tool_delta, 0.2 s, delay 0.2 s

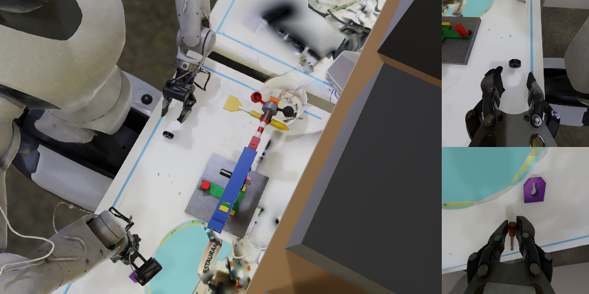R -255 1184 42, 11 99 -12, -73 0 -68, 15. L -148 1145 444, -31 50 -81, -93 1 36, 48. Camera 1199, 0 96 29, 100 0 0

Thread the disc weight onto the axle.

R499499500500500500485 L500500500500500500501
